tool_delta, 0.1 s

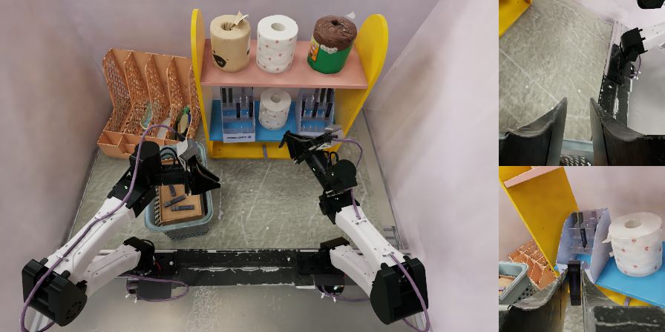R 142 645 490, -52 -26 82, 76 31 58, 12. L -75 693 359, 97 16 20, 24 -35 -91, 24. Camera 951, 3 86 51, 100 -3 0

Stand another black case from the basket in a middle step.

R514545512481505487488 L482496489509487508499
